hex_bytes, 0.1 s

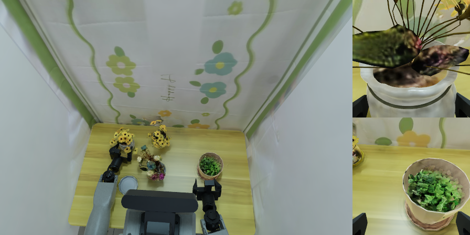R 165 1117 264, -1 44 90, 100 0 2, 89. L -290 1267 506, 27 17 95, 96 -1 -27, 84. Camera 1323, 2 87 49, 100 -2 0

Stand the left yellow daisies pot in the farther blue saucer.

80080080080080080000180B7EC7587E2806800839
